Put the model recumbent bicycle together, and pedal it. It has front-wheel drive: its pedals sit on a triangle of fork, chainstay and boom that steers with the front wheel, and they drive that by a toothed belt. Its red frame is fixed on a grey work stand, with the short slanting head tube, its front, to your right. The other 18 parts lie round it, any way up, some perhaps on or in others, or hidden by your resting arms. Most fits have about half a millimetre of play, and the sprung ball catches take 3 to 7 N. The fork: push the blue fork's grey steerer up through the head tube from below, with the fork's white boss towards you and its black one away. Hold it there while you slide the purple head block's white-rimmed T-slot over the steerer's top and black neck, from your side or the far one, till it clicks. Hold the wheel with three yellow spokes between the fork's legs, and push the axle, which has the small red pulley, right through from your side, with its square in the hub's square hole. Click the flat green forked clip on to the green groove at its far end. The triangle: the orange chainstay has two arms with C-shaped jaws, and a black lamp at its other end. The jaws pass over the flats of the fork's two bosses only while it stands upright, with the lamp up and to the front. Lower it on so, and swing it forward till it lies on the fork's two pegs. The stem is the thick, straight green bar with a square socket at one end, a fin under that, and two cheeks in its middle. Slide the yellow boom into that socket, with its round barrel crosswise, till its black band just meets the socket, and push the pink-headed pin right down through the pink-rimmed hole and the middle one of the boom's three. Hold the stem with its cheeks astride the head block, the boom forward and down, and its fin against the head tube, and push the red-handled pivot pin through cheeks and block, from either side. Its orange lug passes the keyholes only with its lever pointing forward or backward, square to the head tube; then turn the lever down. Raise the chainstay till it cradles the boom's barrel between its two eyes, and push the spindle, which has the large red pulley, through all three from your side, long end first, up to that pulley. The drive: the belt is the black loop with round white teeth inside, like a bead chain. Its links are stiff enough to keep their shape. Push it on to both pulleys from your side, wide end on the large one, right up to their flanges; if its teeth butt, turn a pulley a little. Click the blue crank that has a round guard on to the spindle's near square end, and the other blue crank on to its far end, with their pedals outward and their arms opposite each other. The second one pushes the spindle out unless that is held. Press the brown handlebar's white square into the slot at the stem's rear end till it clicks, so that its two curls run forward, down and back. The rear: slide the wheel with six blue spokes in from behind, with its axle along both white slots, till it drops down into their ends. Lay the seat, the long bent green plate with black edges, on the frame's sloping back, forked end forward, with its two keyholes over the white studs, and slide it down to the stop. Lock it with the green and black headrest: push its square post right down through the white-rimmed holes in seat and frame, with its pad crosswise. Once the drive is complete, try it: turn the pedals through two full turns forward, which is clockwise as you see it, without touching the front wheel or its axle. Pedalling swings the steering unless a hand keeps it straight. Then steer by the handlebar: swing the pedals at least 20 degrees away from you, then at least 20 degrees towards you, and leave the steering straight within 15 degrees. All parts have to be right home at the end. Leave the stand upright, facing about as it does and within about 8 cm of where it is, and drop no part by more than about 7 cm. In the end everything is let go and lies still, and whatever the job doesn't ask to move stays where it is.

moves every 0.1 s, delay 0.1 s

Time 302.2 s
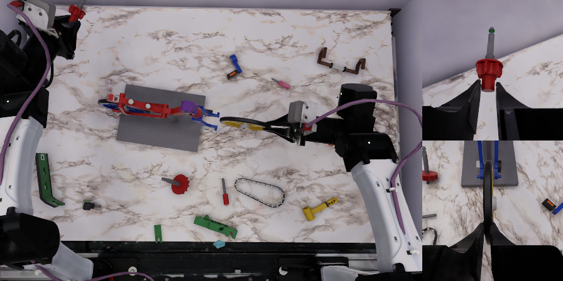C585 R533668274407533518518498598010 L426651335537519591591511461016

L538441495513503497490
L538442493513503497490
L537442490513502497490
L535442488513501496490
L534442486513500496490
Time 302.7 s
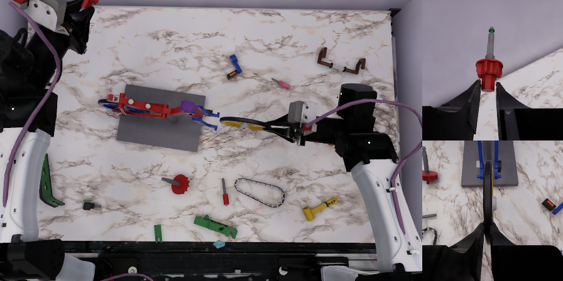C585 R533668274407533518518498598010 L443630331545504589588516455016

L533443485513500495490
L532444483513500495490
L532445481512500494490
L530447479512499493490
L530447477512499493490
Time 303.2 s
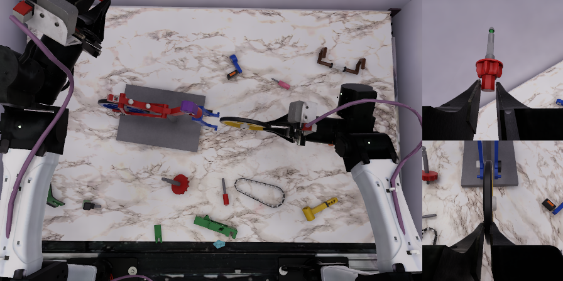C585 R533668274407533518518498598010 L457611322550490586586519452016

L528448474511499492490
L527449473511499491490
L525451472510499490490
L524453471510499490490
L523455468509499489490
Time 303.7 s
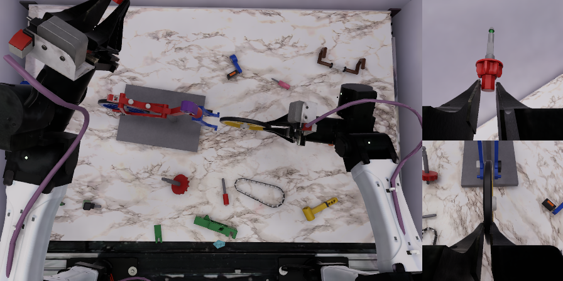C585 R533668274407533518518498598010 L471589307554473580584519450016

L521456467508498488490
L519458465507498487490
L518461464506498487490
L515465464505498486490
L514468465503498485490
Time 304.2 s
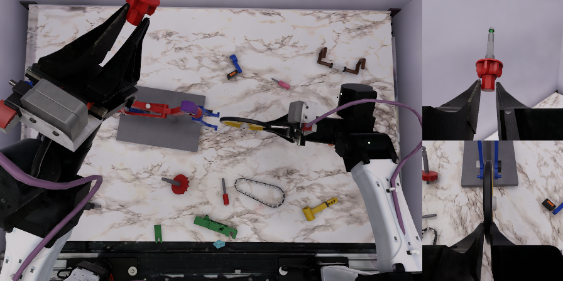C585 R533668274407533518518498598010 L481571290553457573584516448016

L512473464502499484490
L511477464500499483490
L508486469498498483490
L506493474495498484490
L505500483493498486490
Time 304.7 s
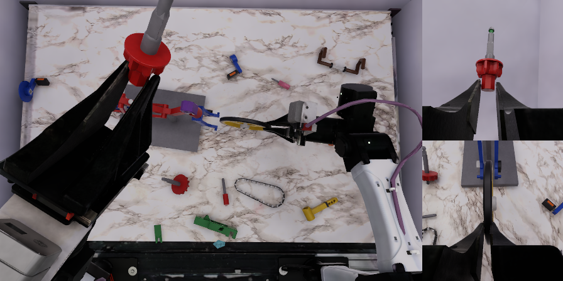C585 R533668274407533518518498598010 L486552265546439565583504444016

L505507485491498486490
L507511484489498485490
L508516486488498486490
L508523485484498485490
L508531485481497485490
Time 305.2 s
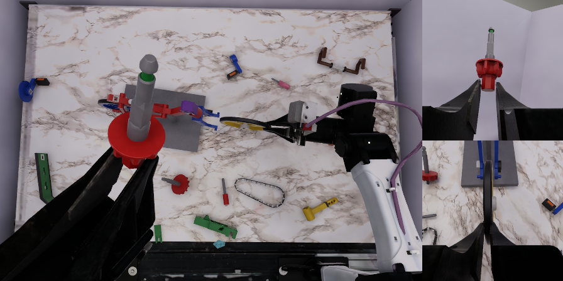C585 R533668274407533518518498598010 L485546250537434566580487442016

L514547491477496488490
L519557498475495492490
L520559509477493496490
L524564515477492500490
L527567516479492504490
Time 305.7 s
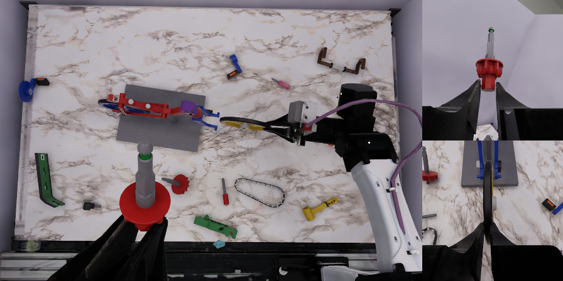C585 R533668274407533518518498598010 L487556241528444578576464446016

L528568514480492506490
L529569513482492508490
L528568512483492509490
L527567512484493510490
L528569511485493512490
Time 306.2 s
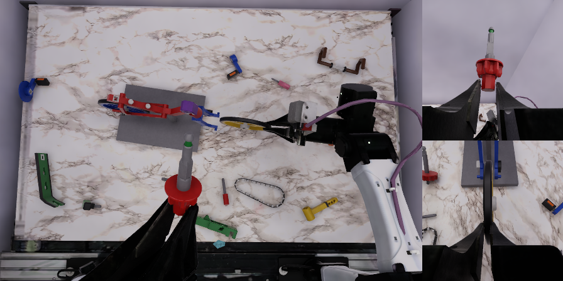C585 R533668274407533518518498598010 L493573241526459588581459457016

L529571511486493514490
L531573511486493515490
L531574512487493516490
L531577512487493518490
L527565511490494516490
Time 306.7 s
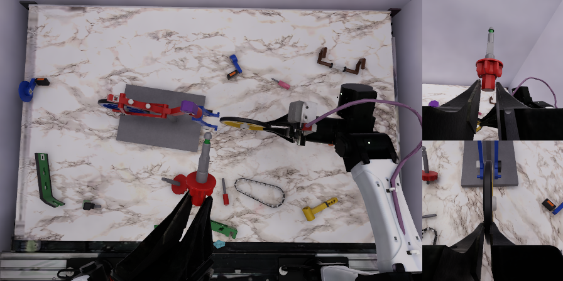C585 R533668274407533518518498598010 L497588242524471593586463466016

L526563510490494515490
L524565509490494516490
L524574509490494519490
L523567508491495517490
L522567508491495518490
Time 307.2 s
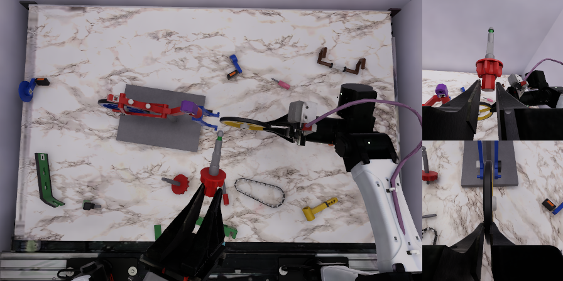C585 R533668274407533518518498598010 L501602243523480595591470472016

L519566508492495518490
L517574508491494520490
L517580508490494522490
L516581508490493523490
L513581507491493524490
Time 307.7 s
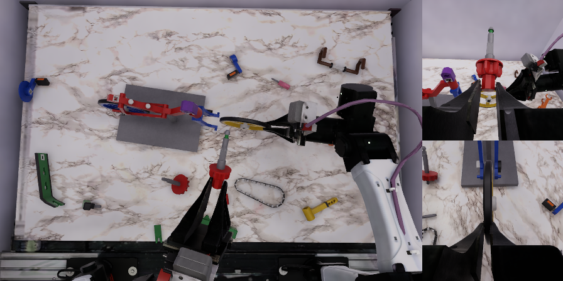C585 R533668274407533518518498598010 L504615244521488597595479477016

L510580507491493523490
L506582507491493524490
L503580506491493525490
L500579506492493525490
L497579506492493525490
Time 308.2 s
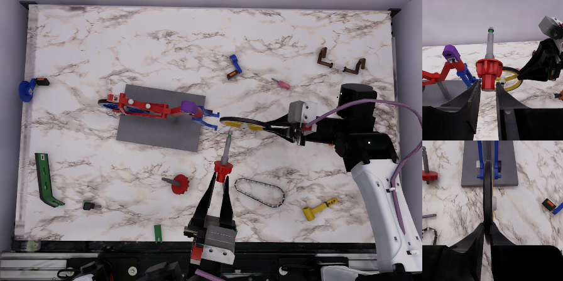C585 R533668274407533518518498598010 L506634246518498598598497482016

L494581507492493526490
L491578507492493525490
L487577506492493526490
L483576507492492527490
L480575507492492526490
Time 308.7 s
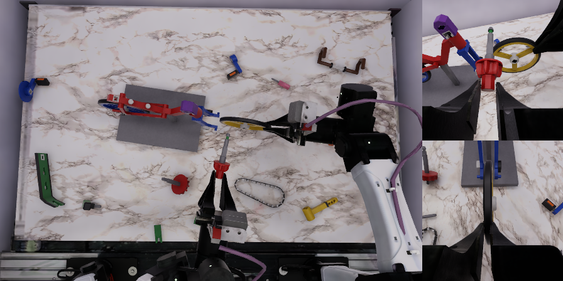C585 R533668274407533518518498598010 L505651246516507599598512484016

L478571506492492526490
L477566505493493524490
L478559504494493522490
L479553503495493520490
L480548502495494519490
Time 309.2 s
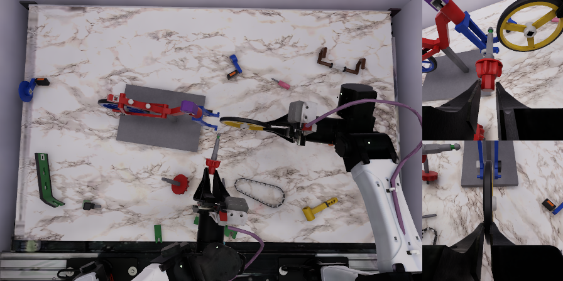C585 R533668274407533518518498598010 L502667248511515598595528485016

L480544502496494518490
L480541502496494517490
L481540502496494517490
L481539501496494517490
L480538501496494517490
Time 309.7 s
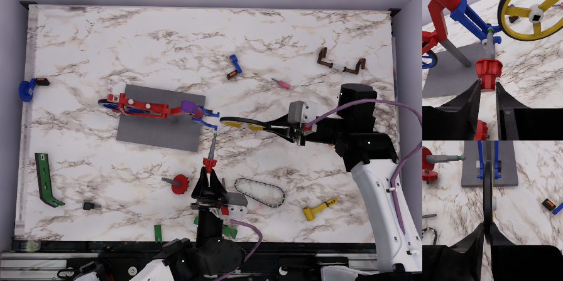C585 R533668274407533518518498598010 L500672248509517598593533486015

L480539501496494517490
L480536501497494516490
L481534500497495515490
L482531500497495514490
L484528500498495513490
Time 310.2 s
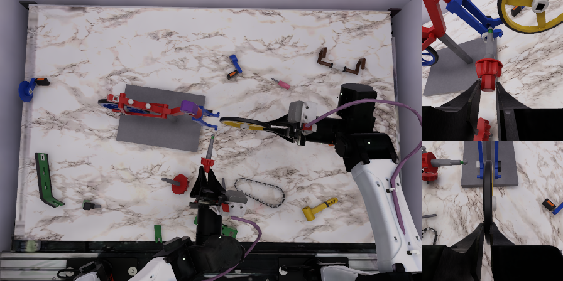C585 R533668274407533518518498598010 L499675248508519598592537485015

L484527501498495512490
L485527501498495512490
L486524500498495511490
L490515500499496508490
L494505499500498504490
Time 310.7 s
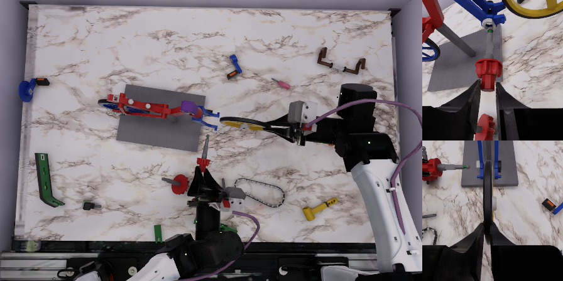C585 R533668274407533518518498598010 L496681249503521598589544487015

L497499500
hold
hold
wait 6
R492499501499500501491
R483498502
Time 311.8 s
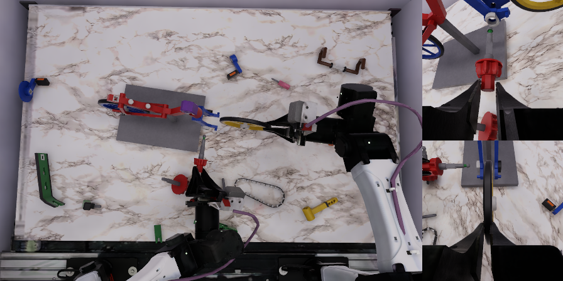C585 R533668274407533518518499598010 L495682249501521598588547489015

R476497503
R472497505
R474499507501502501491
R477500508
R484500508501503500491
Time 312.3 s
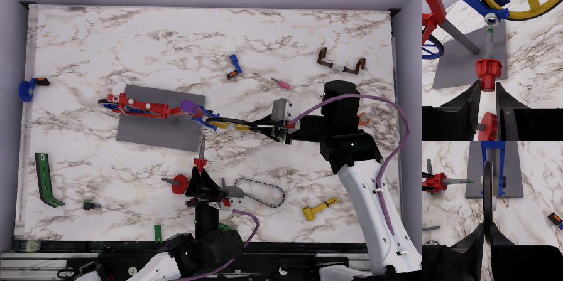C585 R523667274406531515516501599010 L495682249501521598588547489015

R486499508
R488500507
R488501507
R492501507
R492502507
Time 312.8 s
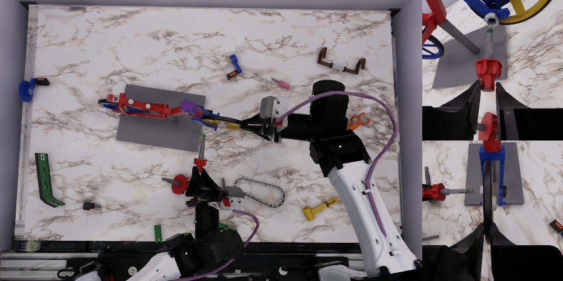C585 R519667275407532516518502598010 L495682249501521598588547489015

R490502507
R491502507503500501491
R489503507503500501491
R487503507504500502491
R488503507504499502491
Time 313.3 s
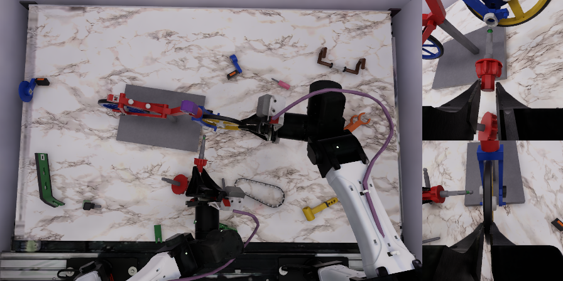C585 R518668275407534517520504598010 L495682249501521598588547489015

R489502507505499502491
R491500507505498502491
R491500507505498502491
R491500507505498503491
R491500507505498503491
R491500507505498503491
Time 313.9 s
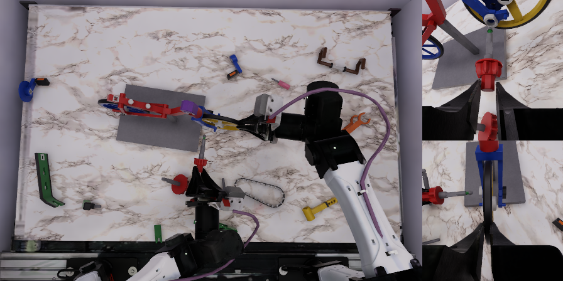C585 R517668276408534518520504598010 L495681249502521598588547489015

R493499506505498502491
R495497504505498502491
R498495503504499502491
R500500501501500500491
R503505499498501499491
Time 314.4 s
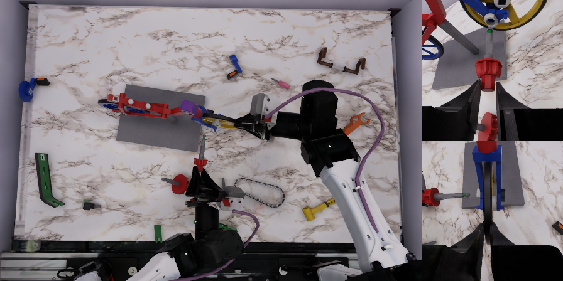C585 R516670277407533518520503598010 L495681249502521598588547489015

R504507498496501498491
R507507497496501498491
R510507496497501499491
R511507496497501499491
R514507495497501499491
R517506494
R520505494498501499491
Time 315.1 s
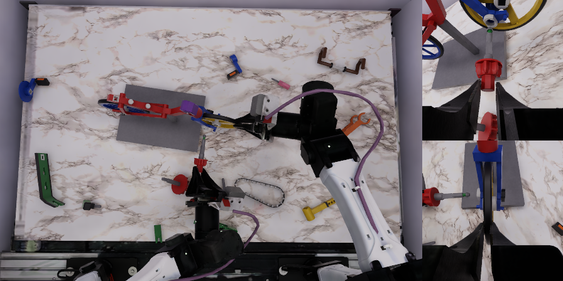C585 R515670276407533517519502598010 L495681249502521598588547489015

R518505494
R517505494497502498491
R516505495496502498491
R515504495496503497491
R515505495496503497491
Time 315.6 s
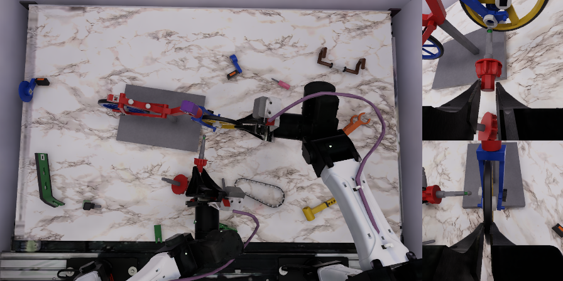C585 R516670276406531516517501599010 L495681249502521598588547489015

R515505495496503497491
R514505495495503497491
R510504494495502498491
R505502493496501498491
R501502494497500499491
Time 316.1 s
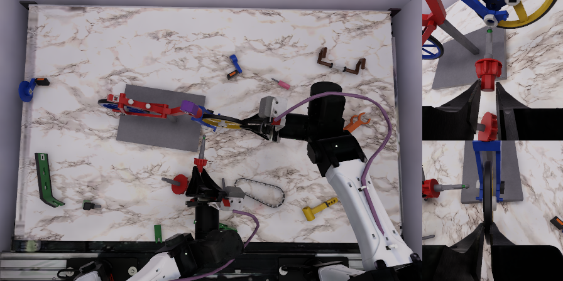C585 R520671275407533517519502598010 L495681249502521598588547489015

R500502496
R500503499
R500503499
R500503500
R500503500
R500503500
R500503500
R500503500
R500502500
R500502500
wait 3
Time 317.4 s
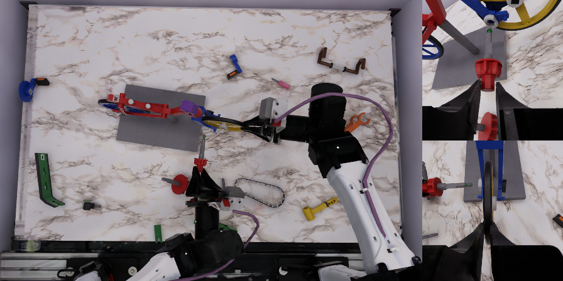C585 R520671275407533517519503598010 L495681249502521598588547489015

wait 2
R499500501
R497497502500501500491
R495495503501501501491
R495492505502500501491
R493489506504499501491
R491487507506499502491
R491487507506499502491
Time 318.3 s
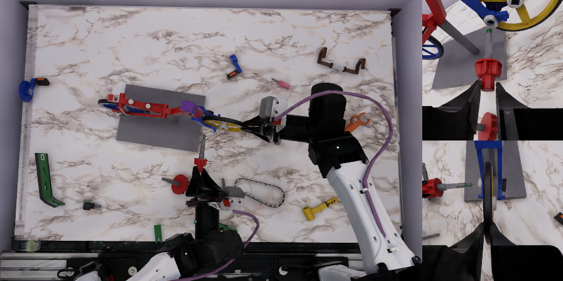C585 R520671275407534517520505598010 L495681249502521598588546489015

R491487507506499502491
R488488507506498502491
R486489508507498501491
R486489508507498501491
R484490508507498501491
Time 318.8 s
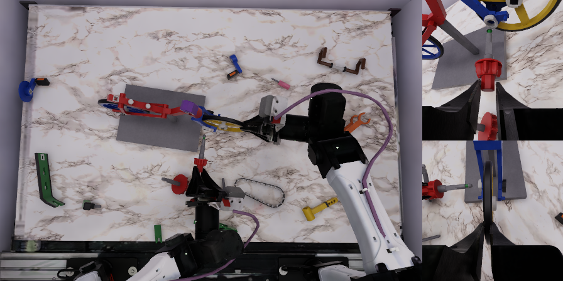C585 R519671275408534518521505598010 L495681249502521598588546489015

R483491508506498502491
R485491508506498502491
R487491508506498502491
R489492508506498502491
R491492509506498502491
